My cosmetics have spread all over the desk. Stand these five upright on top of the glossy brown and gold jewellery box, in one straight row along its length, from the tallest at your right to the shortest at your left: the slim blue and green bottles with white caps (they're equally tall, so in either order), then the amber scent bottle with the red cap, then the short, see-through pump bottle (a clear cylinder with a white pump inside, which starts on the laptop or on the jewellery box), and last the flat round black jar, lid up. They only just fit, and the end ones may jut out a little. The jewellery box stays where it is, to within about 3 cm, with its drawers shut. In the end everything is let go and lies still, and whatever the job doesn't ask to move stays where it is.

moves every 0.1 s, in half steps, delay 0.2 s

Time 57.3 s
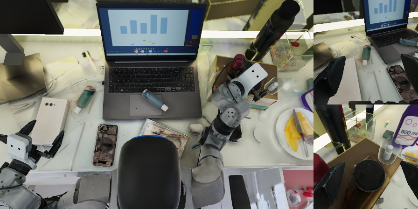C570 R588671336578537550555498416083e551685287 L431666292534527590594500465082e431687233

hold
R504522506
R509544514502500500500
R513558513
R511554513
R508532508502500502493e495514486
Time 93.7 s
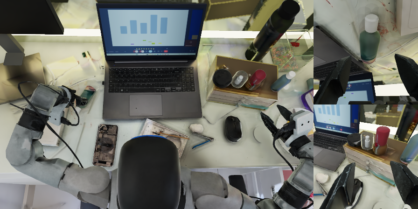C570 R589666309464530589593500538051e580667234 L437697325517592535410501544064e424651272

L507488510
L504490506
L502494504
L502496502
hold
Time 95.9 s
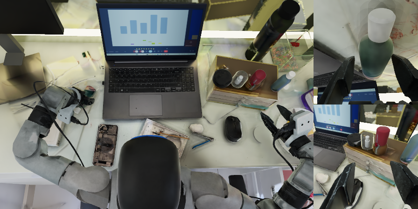C570 R589666309464530589593500538051e580667234 L441708330518591537411499546053e425655275

L500500500500500500485
L498500500500500500487
L500500500500500500487
L500500500500500498487
L498474494
L495448490
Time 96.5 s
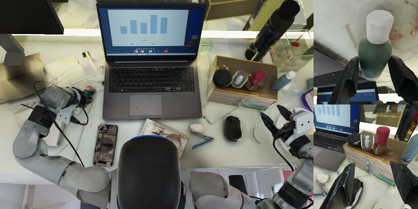C570 R589666309464530589593500538051e580667234 L441708330518591537411499546039e425654275

L499426488495482484490
L511418487490466467490
L520434491485450451490
L524454493483446445490
L532468496481444441490e500492500
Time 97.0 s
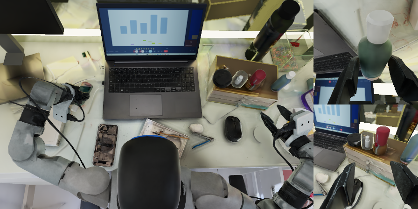C570 R589666309464530589593500538051e580667234 L441696329523590537406510534039e425650274

L538470500483446441490e498492494
L540474502479444441490
L540478502476444439490
L544476501476444437490
L544478501474444439490
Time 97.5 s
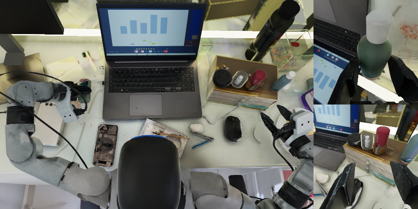C570 R589666309464530589593500538051e580667234 L446690328540583539412547489039e425649272

L554482499470448440490
L556482501468448440490
L560484499464448440490
L562488496460450440490
L568494494456454440490
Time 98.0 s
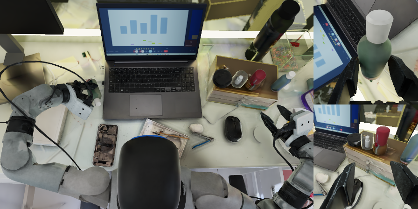C570 R589666309464530589593500538051e580667234 L456687327555571544456570443039e422649266

L572498494454458441490
L576502492450462441490
L578504491448466441490
L582506489447468441490
L582508489445470441490
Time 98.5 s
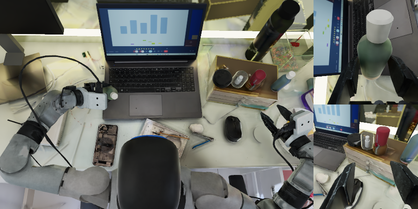C570 R589666309464530589593500538051e580667234 L471687326569559542506553415039e422650265

L585516487445474445490
L590522489445478447490e510542539
L578526491456488460490e512548539
L564518500470496474490
L539496508491500486490
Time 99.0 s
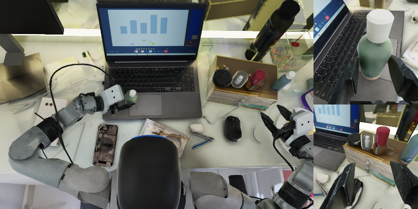C570 R589666309464530589593500538051e580667234 L490694322582547533535505406039e424654272

L514494507498498492490
L504490504
L506488502
L506486502
L506486502
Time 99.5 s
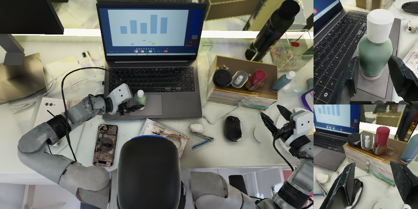C570 R589666309464530589593500538051e580667234 L493695323583546531535499406039e425659276

L506490502
L504494500
hold
hold
hold
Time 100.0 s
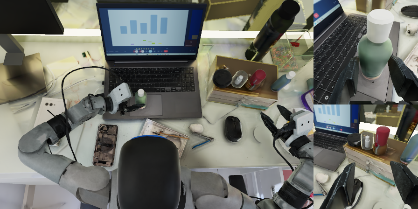C570 R589666309464530589593500538051e580667234 L494693324584543531535499406039e426659276

hold
L500504500
L500508500
L500510500
L498512500
L498512500
L498514500
L498516500
